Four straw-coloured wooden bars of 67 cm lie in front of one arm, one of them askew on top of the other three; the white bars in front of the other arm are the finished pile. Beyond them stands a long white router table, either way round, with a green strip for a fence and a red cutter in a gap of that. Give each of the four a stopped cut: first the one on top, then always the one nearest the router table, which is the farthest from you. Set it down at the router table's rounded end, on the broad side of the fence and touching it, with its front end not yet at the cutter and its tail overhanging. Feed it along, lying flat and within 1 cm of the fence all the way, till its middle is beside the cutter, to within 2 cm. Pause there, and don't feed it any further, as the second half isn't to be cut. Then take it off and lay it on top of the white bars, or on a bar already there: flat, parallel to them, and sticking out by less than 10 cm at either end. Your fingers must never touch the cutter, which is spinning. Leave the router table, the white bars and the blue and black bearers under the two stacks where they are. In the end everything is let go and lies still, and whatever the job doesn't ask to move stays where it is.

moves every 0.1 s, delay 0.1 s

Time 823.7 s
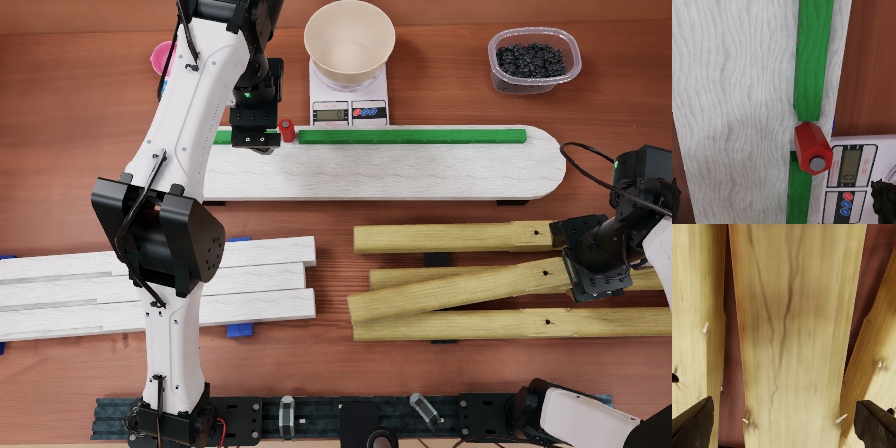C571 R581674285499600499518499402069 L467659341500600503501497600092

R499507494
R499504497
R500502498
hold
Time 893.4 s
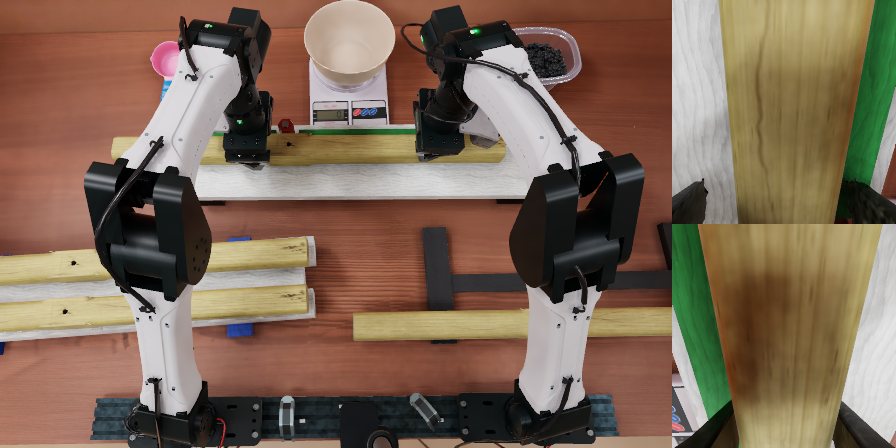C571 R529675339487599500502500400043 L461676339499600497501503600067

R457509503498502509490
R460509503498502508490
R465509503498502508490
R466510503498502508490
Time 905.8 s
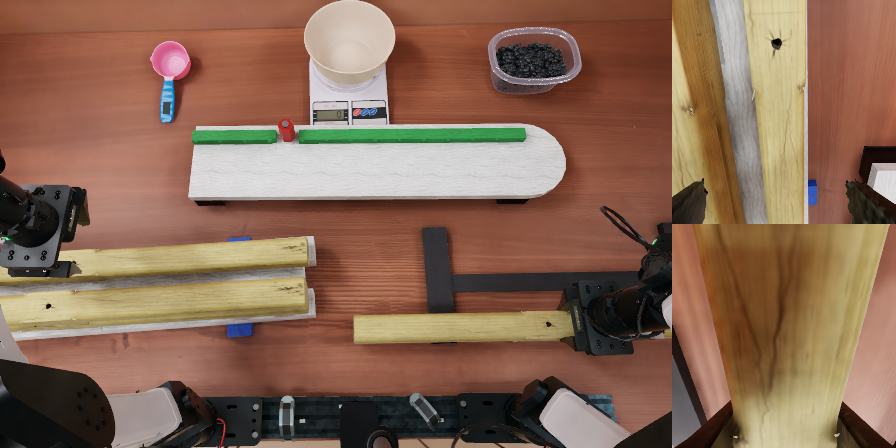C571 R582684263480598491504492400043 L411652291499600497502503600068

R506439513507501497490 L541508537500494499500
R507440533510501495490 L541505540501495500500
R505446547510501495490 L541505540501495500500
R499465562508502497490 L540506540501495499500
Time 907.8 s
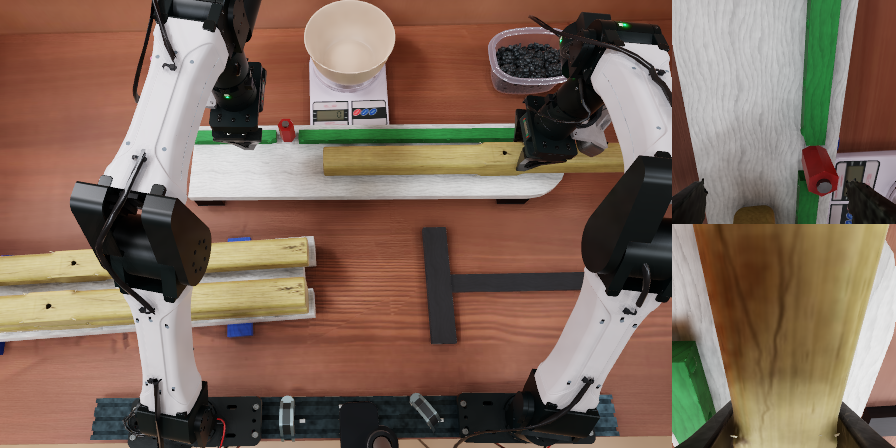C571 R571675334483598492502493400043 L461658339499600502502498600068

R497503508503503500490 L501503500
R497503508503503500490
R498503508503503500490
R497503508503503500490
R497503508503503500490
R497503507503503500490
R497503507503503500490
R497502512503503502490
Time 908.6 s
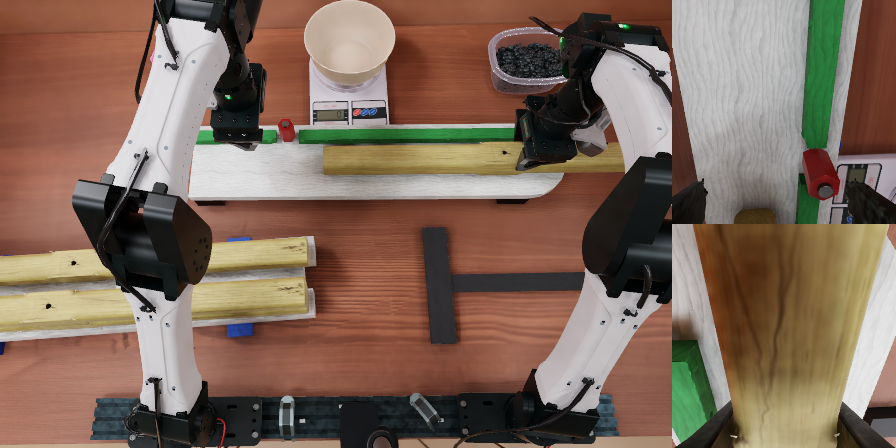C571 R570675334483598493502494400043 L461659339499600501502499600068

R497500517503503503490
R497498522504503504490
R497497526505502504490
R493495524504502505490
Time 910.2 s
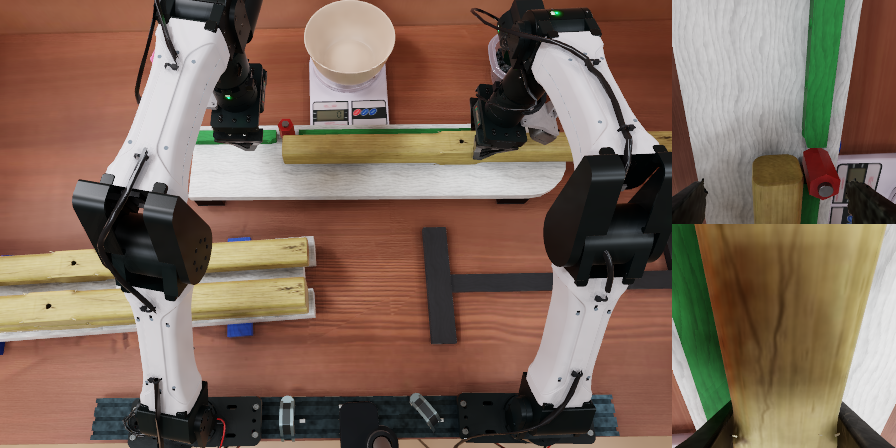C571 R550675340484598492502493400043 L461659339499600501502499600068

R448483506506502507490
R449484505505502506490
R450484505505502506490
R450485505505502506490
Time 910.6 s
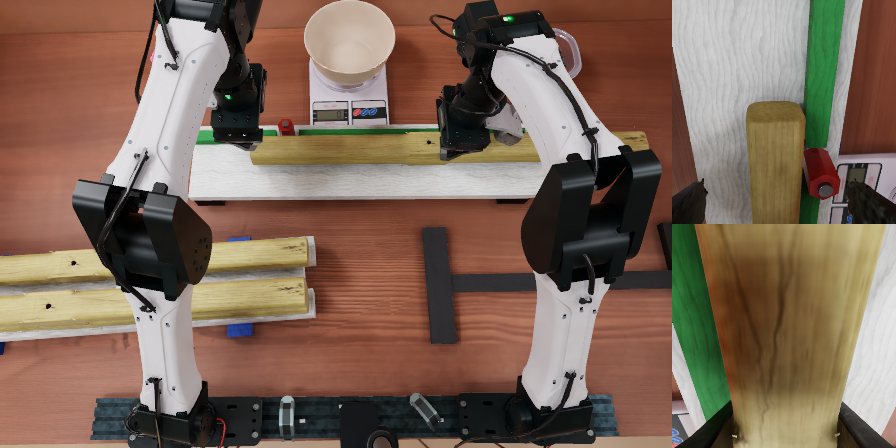C571 R536675339484599493503494400043 L461659339499600501502499600068

R450485506505503506490
R463486507504503506490
R466487507504503506490
R469487507504503506490
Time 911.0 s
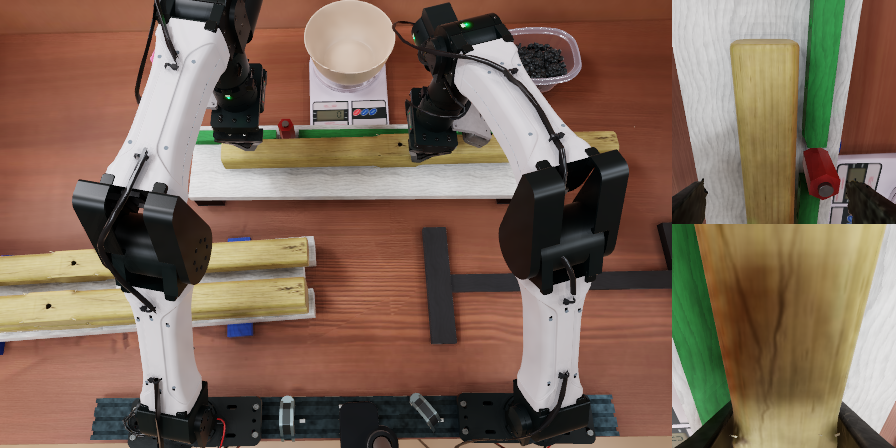C571 R526675339484599495503495400043 L461659339499600501502499600068

R468487507503503506490
R470486506503503506490
R472486505503502506490
R474487504503502506490
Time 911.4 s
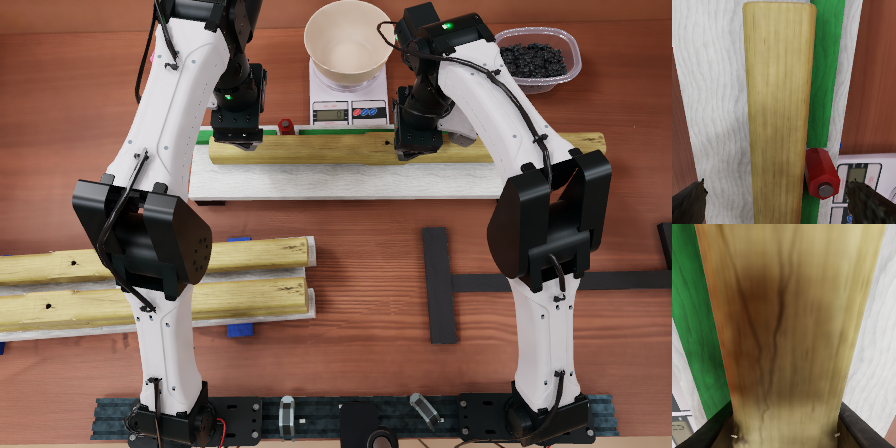C571 R521675339484599496502496400043 L461659339499600501502499600068

R475488503503502506490
R476486503503502506490
R476484504503501506490
R476485504502501506490
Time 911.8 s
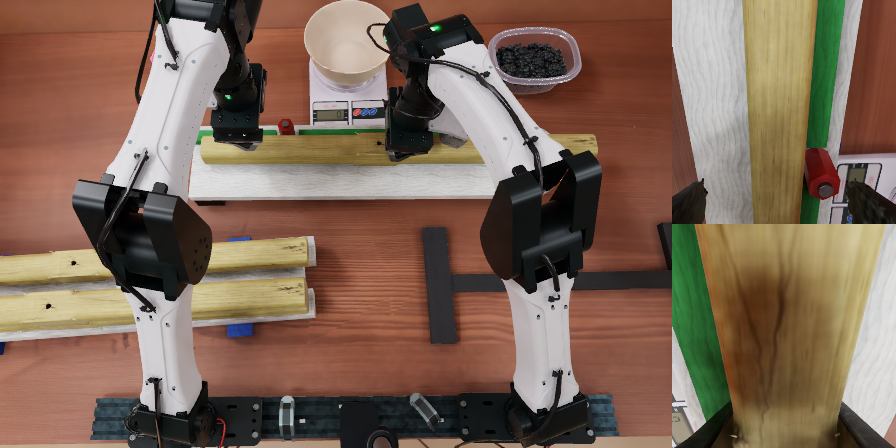C571 R517675339484599496501496400043 L461659339499600501502499600068

R477484504502501506490
R481484504503502506490
R484485504503502506490
R486485503503502506490
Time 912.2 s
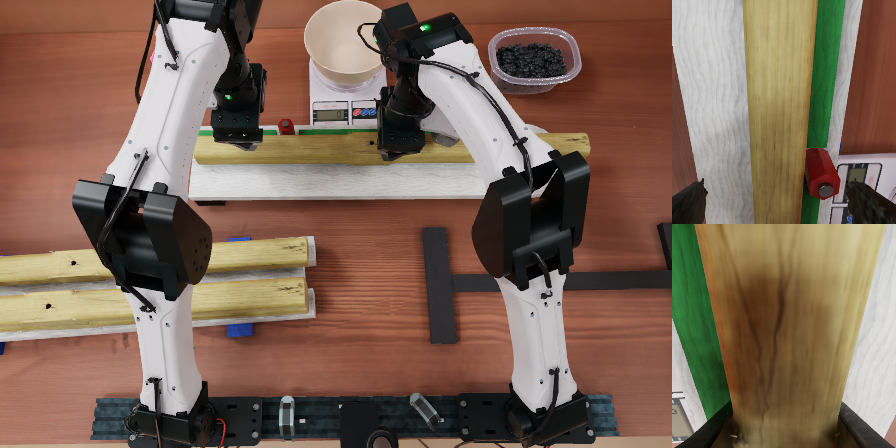C571 R515675339484599495501496400043 L461659339499600501502499600068

R487486504503501506490
R500500500500500500490
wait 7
R499499500500500501526
R499499500500500500526
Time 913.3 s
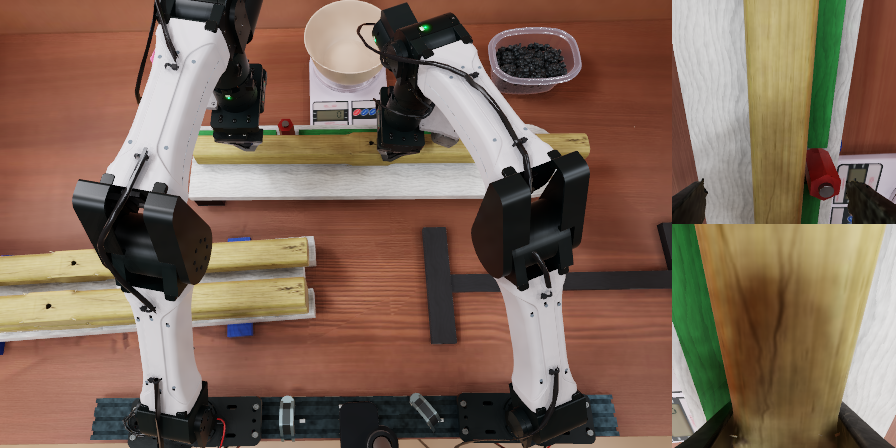C571 R515675339484599495501496400050 L461659339499600501502499600068

R499499500500500500519
hold
hold
hold
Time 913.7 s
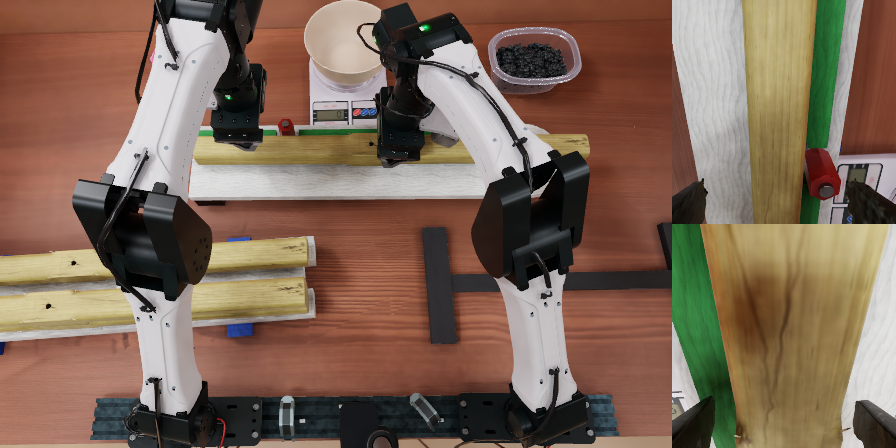C571 R515675339484599495501496400068 L461659339499600501502499600068

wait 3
R506490501501500497500 L500508500498499500500
R514481501501500494500 L500517499497499500500
R532476503502500493500 L500525499496500500500
R548478505503500493500 L500528500497500500500
R565486505503499496500 L501526500
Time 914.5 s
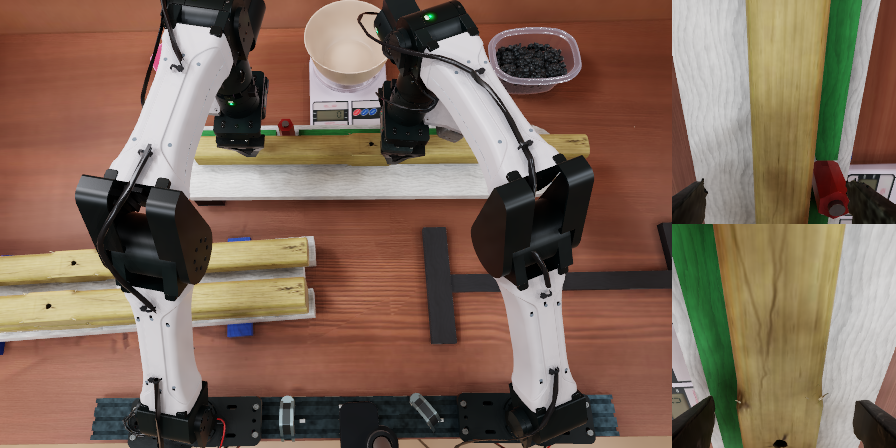C571 R522671339488599494501494400068 L461667339499600498502502600068

R578486505503499499500 L501525499
R581484501504498502500 L500519499
R577484501505497504500 L500513500
R571487498504496505500 L501508501
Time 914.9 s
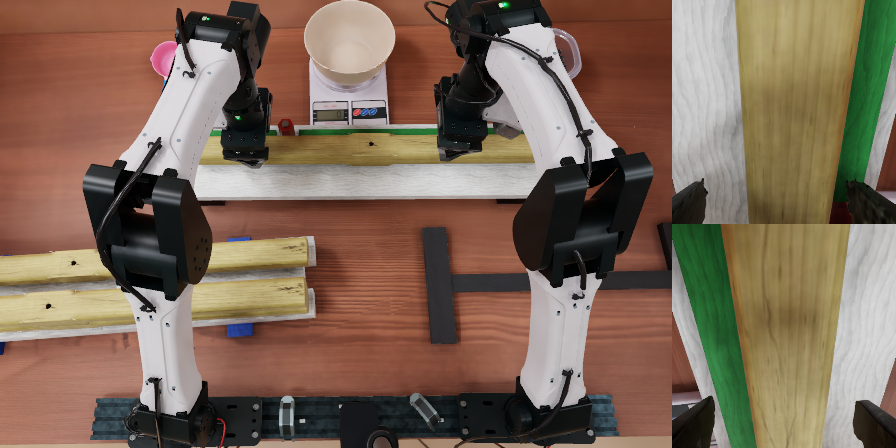C571 R545670340488599494498493400068 L461674338498600496502504600068

R567490498504495505500 L501506502
R549501497504494504500 L501502502
R533511497504494503500 L501498502
R515513495502495502500 L501496502
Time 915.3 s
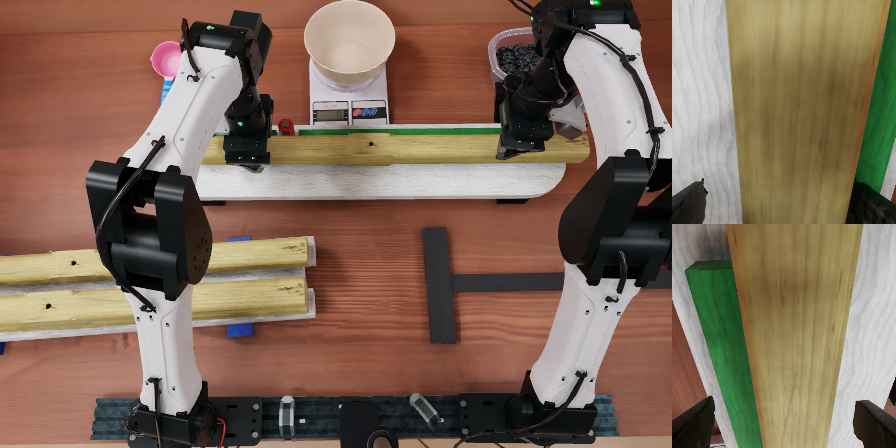C571 R564673341484599495498495400068 L461677338498600495502505600068

R505510495502496502500 L501495502
R502502496502497501500 L501495502
R502497496 L501495503
R502497496 L501495502
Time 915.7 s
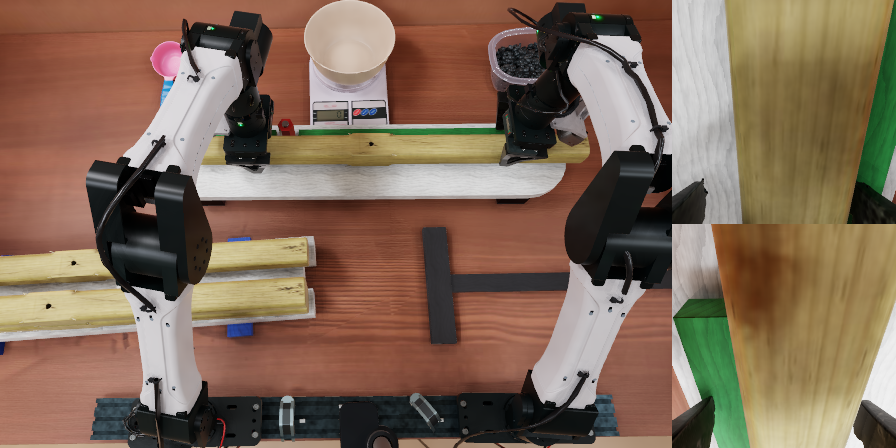C571 R564676340483598495501495400068 L461677338498600496502504600068

R502497496 L501495502
R502497496 L500495501
R502496496 L500495501
R502497496 L500495501
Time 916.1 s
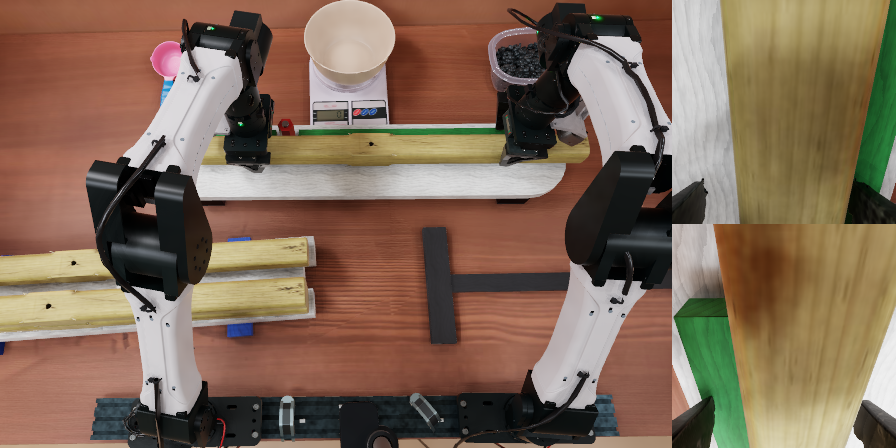C571 R564676340483598495502496400069 L461677338499600496502504600068

R502497497 L500495501
R502497498 L500495501
R503497499 L500495501
R503497500 L500496501
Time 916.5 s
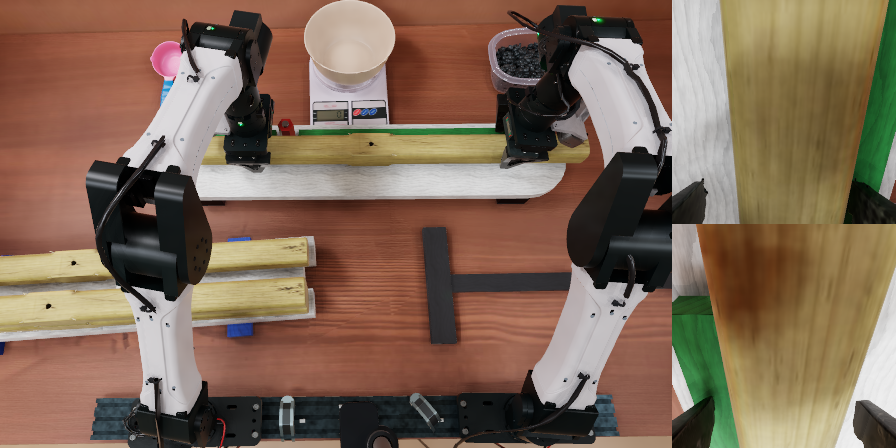C571 R564676339482598495503495400069 L461677338499600496502504600068

R502497501 L500497501
R501497501
R501497501
R500497501
R500498501
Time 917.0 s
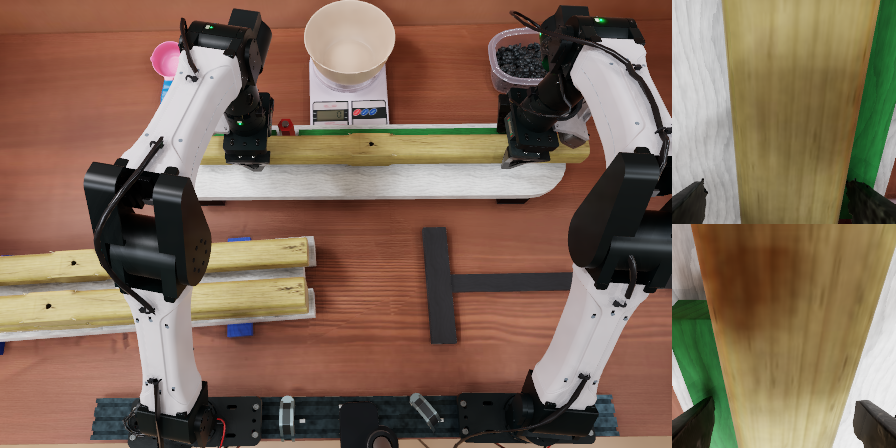C571 R565676339482598495503496400069 L461676338499600497502503600068

hold
hold
hold
R500499501501501500460
R500501501501501500460
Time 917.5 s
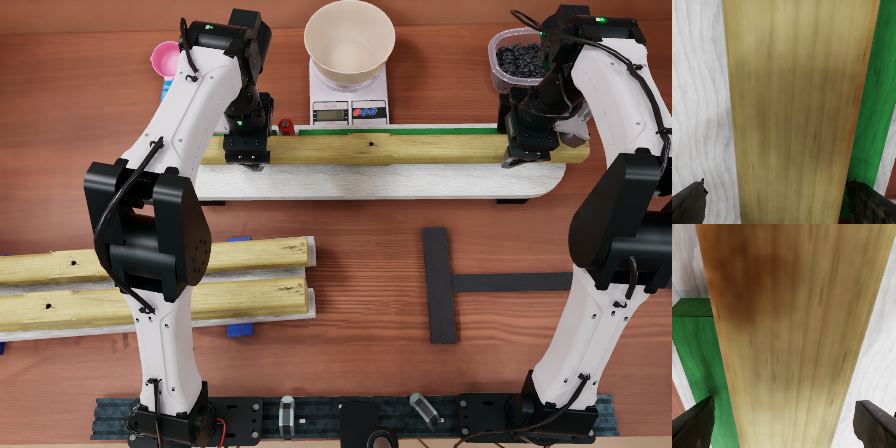C571 R565676339482598495503496400048 L461676338499600497502503600068

R500501501500501500477
R500501500500500500483
R500501501500500500483
R500501501500500500483
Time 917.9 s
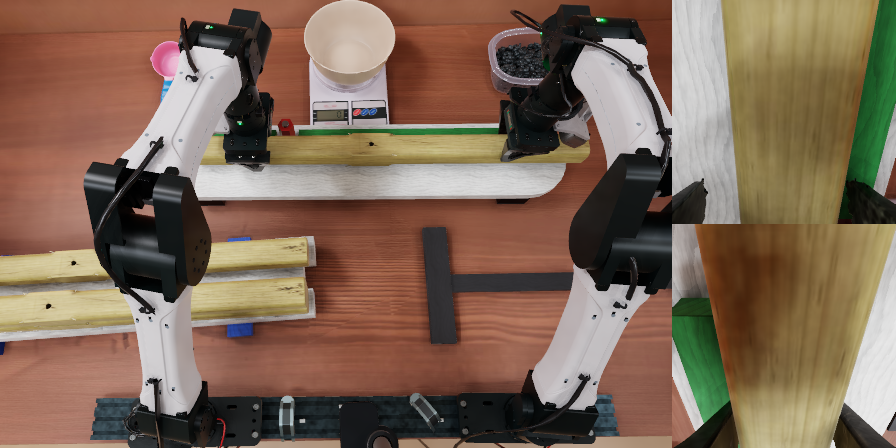C571 R565676339482598496503496400043 L461676338499600497502503600068

R500506501
R500508501
R500509500
R500509500
R492508504500502503490
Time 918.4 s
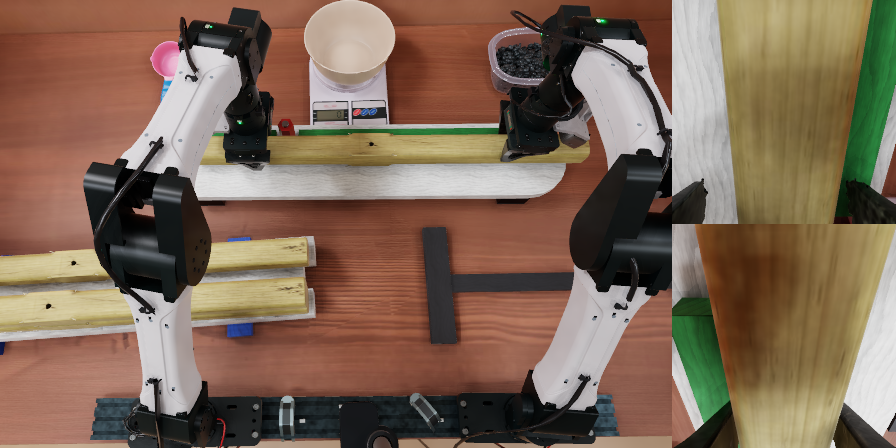C571 R565676339482598497503497400043 L461676339499600497502503600068

R485508507501502505490
R474508508501503505490
R465507508501503505490
R455507506500503505490
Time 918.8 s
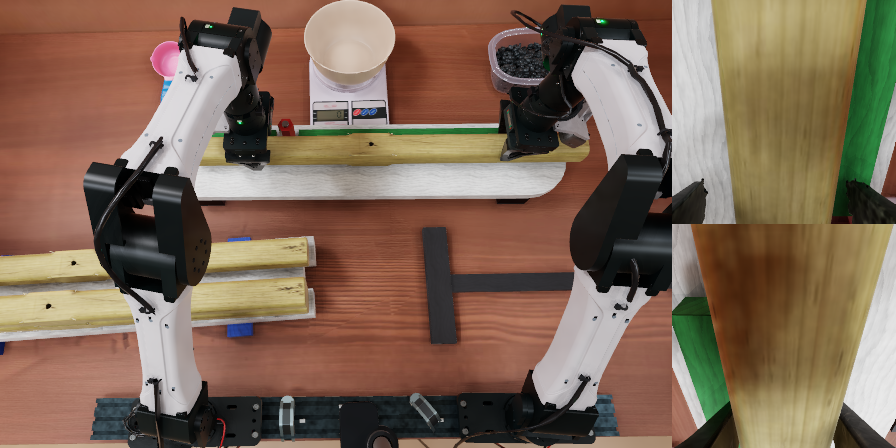C571 R564676339482598497502498400043 L461676339499600497502503600068

R445506505500503505490
R437505505500503507490
R433505504500503508490
R433507504500502508490
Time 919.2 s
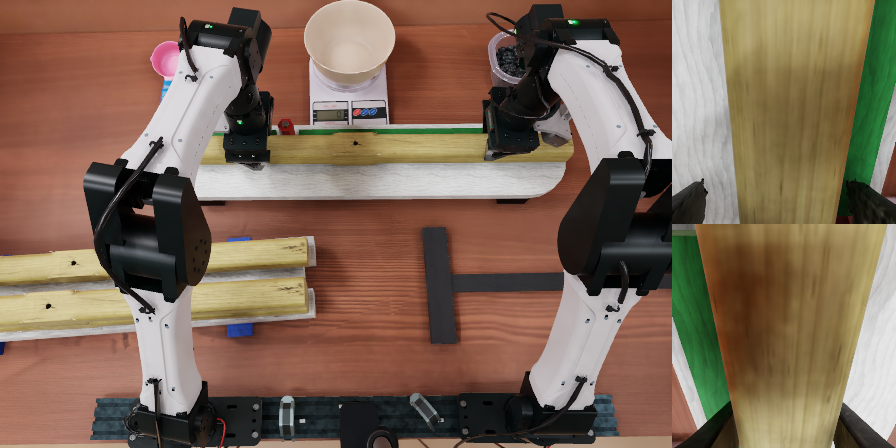C571 R555676340486599498502498400043 L461676339499600497502503600068

R434509504500502509490
R435509503500502509490
R435508503500502509490
R435507503499502510490
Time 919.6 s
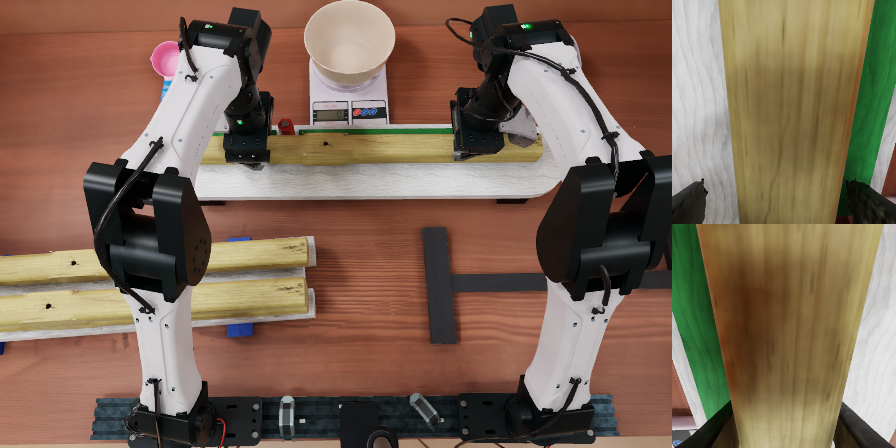C571 R542676339487599499502499400043 L461676339499600497502503600068

R435507503499502510490
R450509504498502509490
R454511504498502509490
R458512504498502509490
